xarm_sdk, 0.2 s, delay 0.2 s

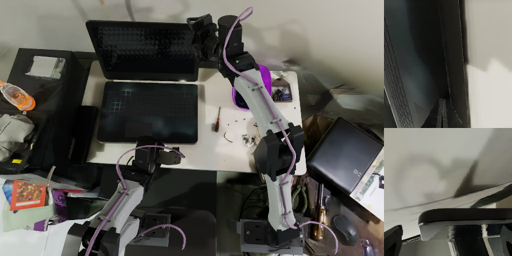R 605 83 372, 68 65 -35, -29 -20 -94, 88. L 288 187 161, 70 -10 -71, -70 11 -71, 0. Camera 56 58 1003, 33 1 -94, 6 -100 1
right.set_servo_cartesian([604.8, 82.7, 372.2, -110.4, 2.9, -47.1])
right.set_gripper_position(839)
left.set_servo_cartesian([288.3, 187.0, 160.9, -135.1, 0.3, -98.3])
left.set_gripper_position(0)

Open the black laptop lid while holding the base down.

right.set_servo_cartesian([594.7, 67.4, 390.5, -108.9, 1.0, -48.7])
left.set_servo_cartesian([265.7, 189.2, 138.7, -141.8, 0.0, -98.7])
